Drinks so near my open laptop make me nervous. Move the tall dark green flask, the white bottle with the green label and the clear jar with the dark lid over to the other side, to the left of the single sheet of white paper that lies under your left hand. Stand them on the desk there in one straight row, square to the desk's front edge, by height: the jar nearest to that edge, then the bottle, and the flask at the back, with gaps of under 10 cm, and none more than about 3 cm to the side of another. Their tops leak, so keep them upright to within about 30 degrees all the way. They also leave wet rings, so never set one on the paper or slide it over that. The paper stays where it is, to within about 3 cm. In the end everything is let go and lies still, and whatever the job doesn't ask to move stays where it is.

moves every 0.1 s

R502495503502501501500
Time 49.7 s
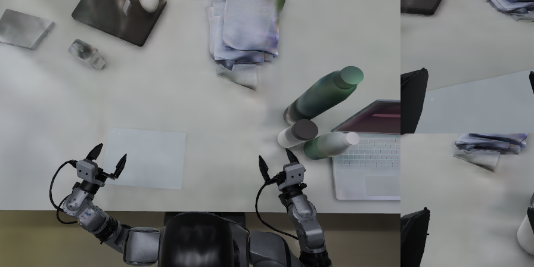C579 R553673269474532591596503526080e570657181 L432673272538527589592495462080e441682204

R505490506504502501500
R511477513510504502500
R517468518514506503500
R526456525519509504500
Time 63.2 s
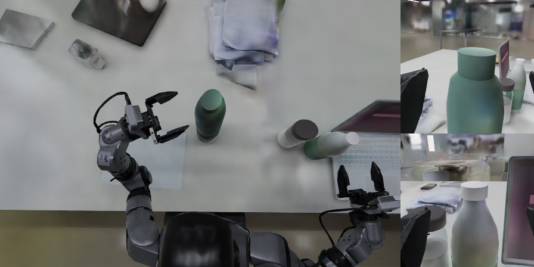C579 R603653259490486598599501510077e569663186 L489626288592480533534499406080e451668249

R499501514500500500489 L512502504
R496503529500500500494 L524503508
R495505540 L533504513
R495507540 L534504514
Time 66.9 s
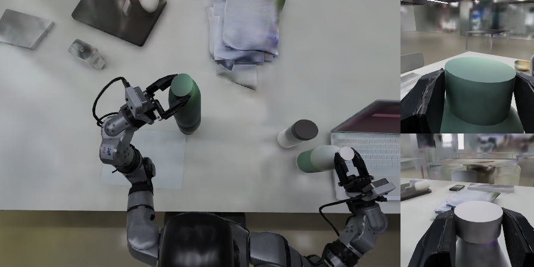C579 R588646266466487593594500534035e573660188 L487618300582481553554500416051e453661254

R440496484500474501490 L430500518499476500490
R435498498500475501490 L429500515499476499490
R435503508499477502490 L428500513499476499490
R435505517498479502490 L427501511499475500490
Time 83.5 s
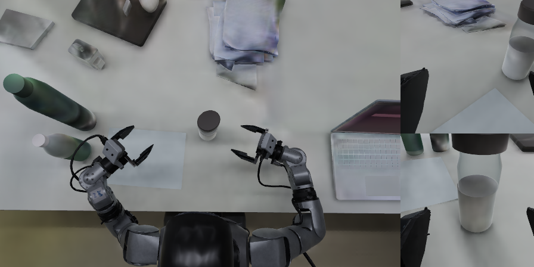C579 R526680282409517539539501592079e574666217 L458669282569524568570500429079e438681216

R504500501 L564515516501530497500
R503500501 L563515514501530496500
L555513510501526496500
L547511508501522496500
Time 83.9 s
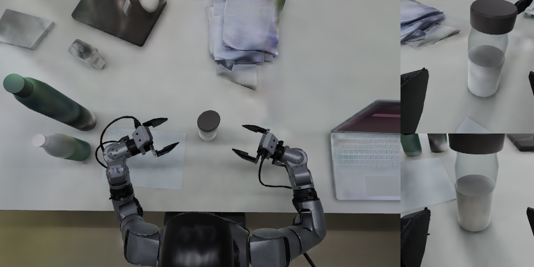C579 R527680282410517540540501591079e574666217 L479673286589521541542499409079e442681225

L533507505501516497500e505497517
L523503504501511497500e502496513
L513499502501506497500
L507495503501503496500
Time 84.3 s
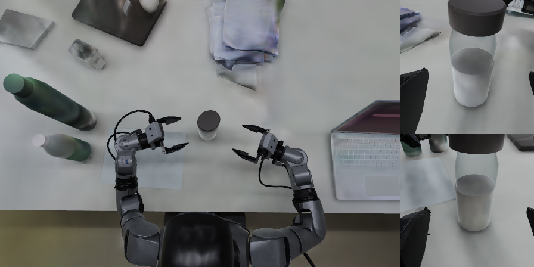C579 R527680282410517540540501591079e574666217 L486677286593521529530499405079e442680229

L503494502501501497500
L502493502502500497500
L502493502502500497500
L502493502502500497500
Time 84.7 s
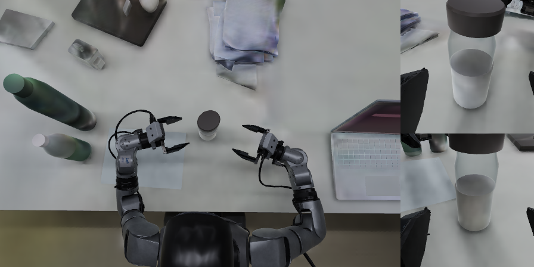C579 R527680282410517540540501591079e574666217 L487676286594520528529499404079e443680229

L501494502
L500496502
L500497501
hold
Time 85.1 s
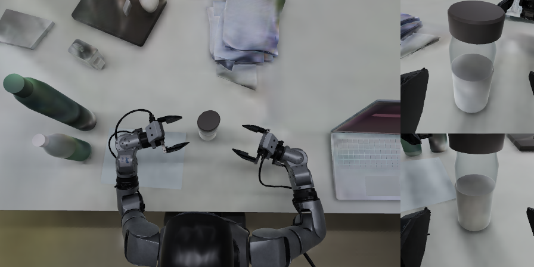C579 R527680282410517540540501591079e574666217 L487675287594518529529499404079e443680230

hold
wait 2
L506503502
L513506505
L527512509
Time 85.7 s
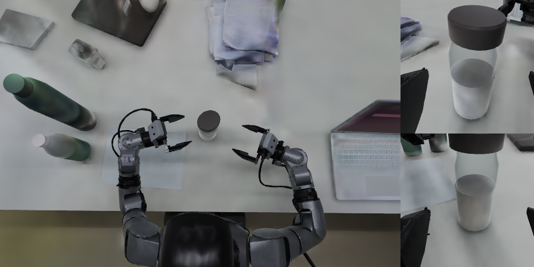C579 R527680282410517540540501591079e574666217 L490675288594516529530499404079e445681231

L538517513
L540515513
L536513511
L527509508
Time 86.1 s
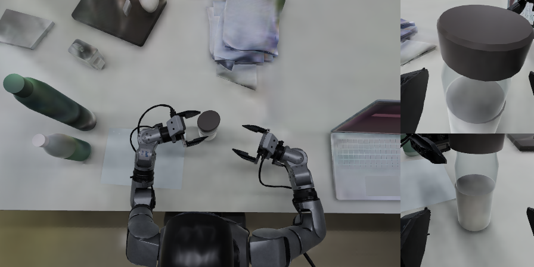C579 R527680282410517540540501591079e574666217 L503679292594516529530499405079e452682234

L521507506
L512505503500501502460
L506504500500501502460
L503503499500501502460
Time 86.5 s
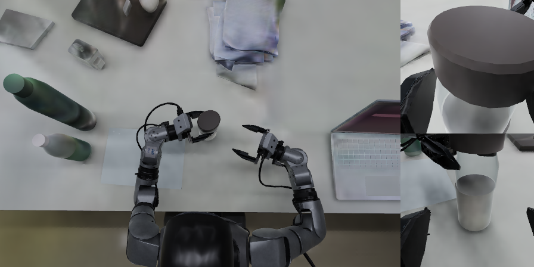C579 R527680282410517540540501591079e574666217 L506679294594517529530498405066e454681236

L502502499500501501460
L502502499500501501460
L502493499
L502483499
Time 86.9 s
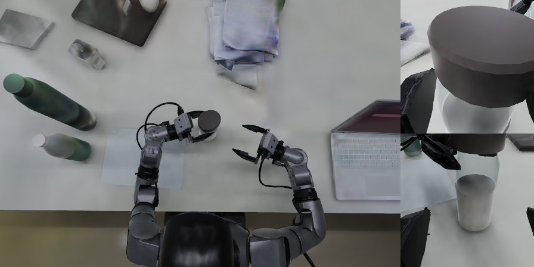C579 R527680282410517540540501591079e574666217 L507679294594518529530498405066e454681237

L501468499
L501456499
L501466499
L500483499
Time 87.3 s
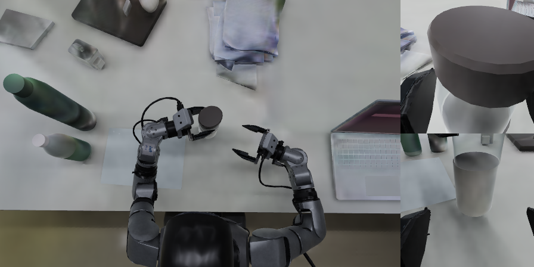C579 R527680282410517540540501591079e574666217 L507669293594519528529498404066e454678241

L499494500
L500494500
L500494500
L500494500
L500494500
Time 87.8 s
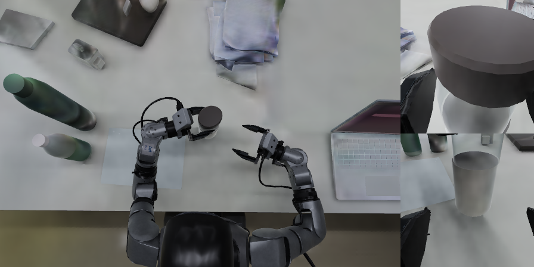C579 R527680282410517540540501591079e574666217 L507669293594519528529498404066e454678241

L500495500
L500497500
hold
hold
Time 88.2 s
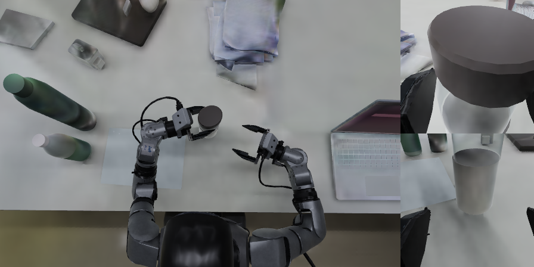C579 R527680282410517540540501591079e574666217 L507668293594518528529499404066e454678241

hold
hold
L493499500501498501490
L486499499501496501490
L472498497500492500490
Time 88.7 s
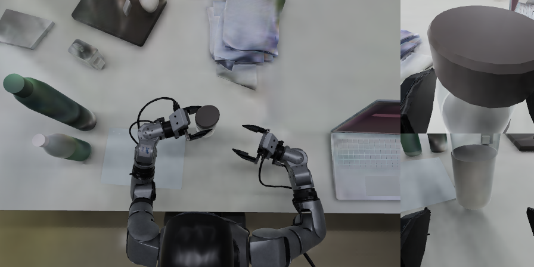C579 R527680282410517540540501591079e574666217 L504667293593518532532501405066e452678239

L463499496499489500490
L448497494499485500490
L440496491500483499490
L434496488500481499490
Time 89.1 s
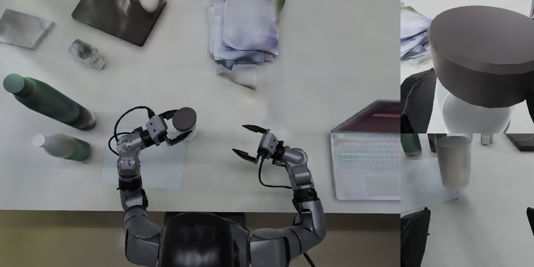C579 R527680282410517540540501591079e574666217 L485667291586519548549500413066e445680231

L434495485500480499490
L433496482500479500490
L434497479500479500490
L434498476500478500490
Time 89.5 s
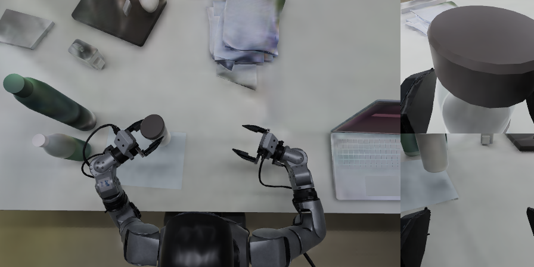C579 R527680282410517540540501591079e574666217 L462665285572518568569500427066e440681220

L435499473500478500490
L435500470500477500490
L436500468500476500490
L437500466500476500490
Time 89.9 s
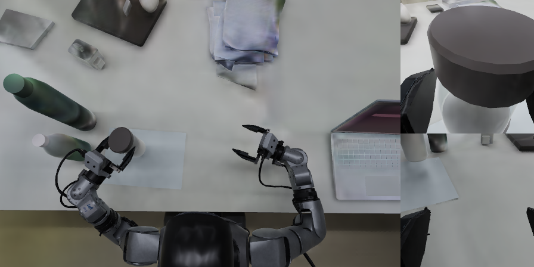C579 R527680282410517540540501591079e574666217 L440665276551517585586500449066e439681208

L437500464499475500490
L436502463499474500490
L436503462499474500490
L435504462498473500490e500493475
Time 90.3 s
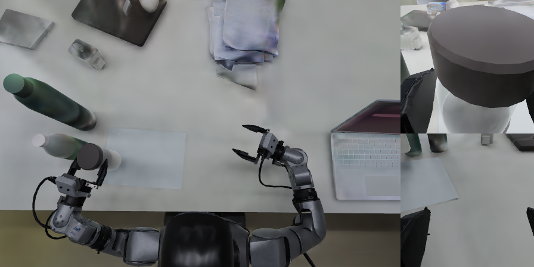C579 R527680282410517540540501591079e574666217 L419664264524515596597500476066e440681201

L433505461497472500490e498491477
L433506464498472499490
L434506467499473500490
L441514471497476501490
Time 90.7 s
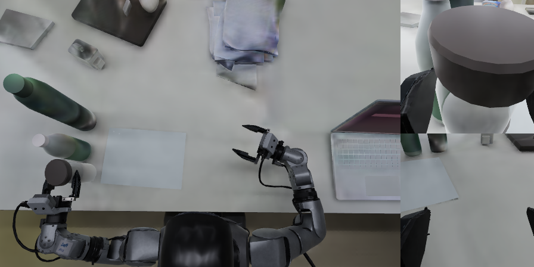C579 R527680282410517540540501591079e574666217 L397666254493514599600498508066e439679197

L448520475496478501490
L465525482496485501490
L477528487496491501490
L488527491496496501490
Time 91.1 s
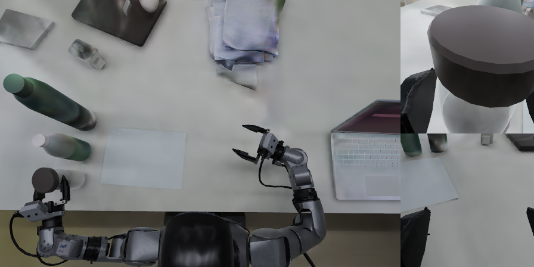C579 R527680282410517540540501591079e574666217 L386674250476514596597497524066e440680198

L494523494496498501490
L497517496496499501490
L498513496495500501490
L498509496495500502490
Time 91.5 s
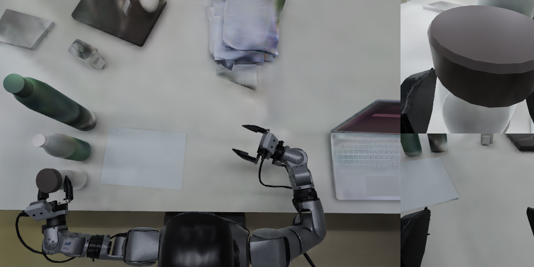C579 R527680282410517540540501591079e574666217 L385679250475514596597497525066e441682199

L499508495496500501490
L499505495496500501515
L498505495496500500515
L498506495496499500512
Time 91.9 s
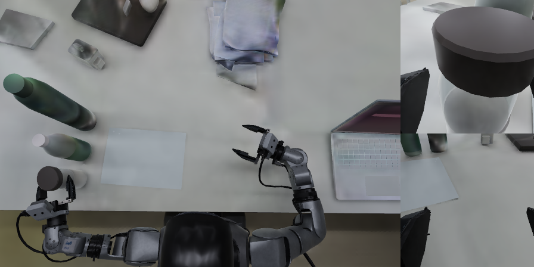C579 R527680282410517540540501591079e574666217 L385679250476513596597499525079e442682199

L498506495495499499500
L499504496496500500500
L500503498
L500501499
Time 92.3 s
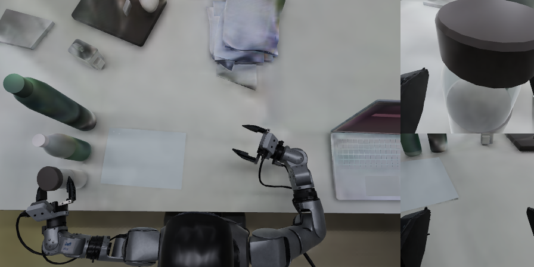C579 R527680282410517540540501591079e574666217 L385680249475516596597499525079e441681198

hold
hold
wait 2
L502499495
L504499490
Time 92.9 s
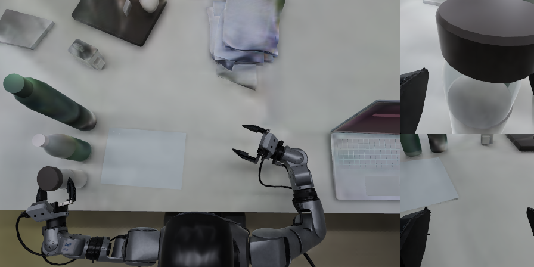C579 R527680282410517540540501591079e574666217 L385680248476518595597500525079e442681197

L508497479
L511496470
L512494465
L512492464
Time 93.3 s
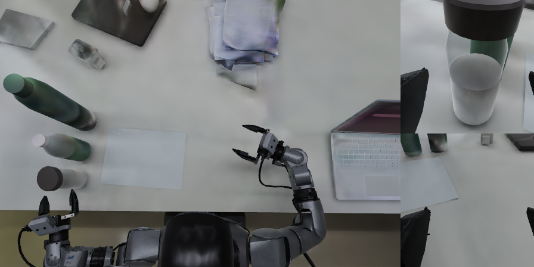C579 R527680282410517540540501591079e574666217 L389680238476519595597499525079e445681192

L509493472
L506494479
L503496489
L502497493e505498493
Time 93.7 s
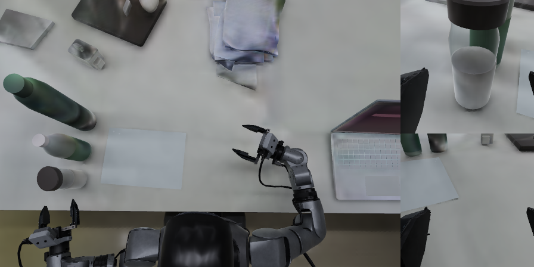C579 R527680282410517540540501591079e574666217 L391679232476517596597500524079e447680188

L501499496e504498494
L501500498
hold
L500500498
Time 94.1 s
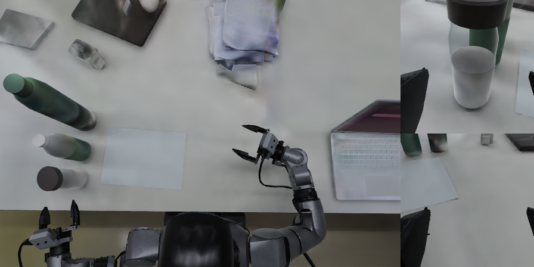C579 R527680282410517540540501591079e574666217 L391679231476517596597500524079e448680187

L500499498
hold
hold
hold
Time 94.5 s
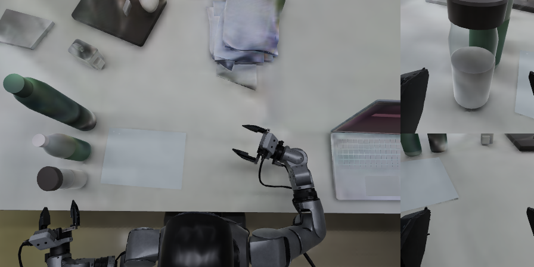C579 R527680282410517540540501591079e574666217 L391679231476517596597499525079e448680187

hold
hold
hold
hold
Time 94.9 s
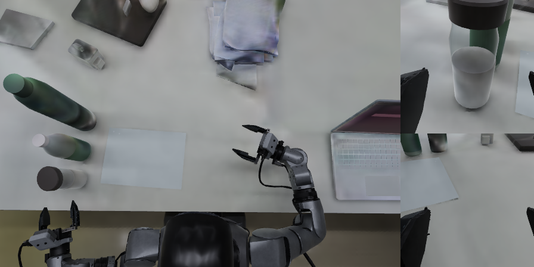C579 R527680282410517540540501591079e574666217 L391679231476517596597499525079e448680187

hold
hold
hold
hold
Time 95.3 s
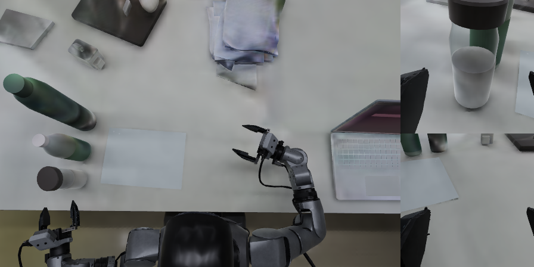C579 R527680282410517540540501591079e574666217 L391679231476517596597499525079e448680187

hold
hold
hold
hold
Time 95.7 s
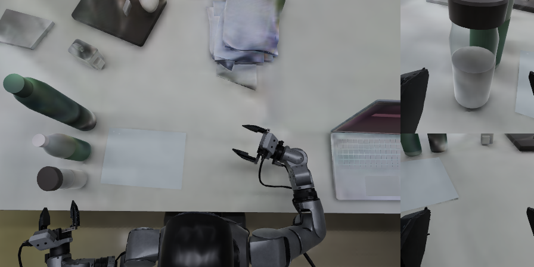C579 R527680282410517540540501591079e574666217 L391679231476517596597499525079e448680187

done
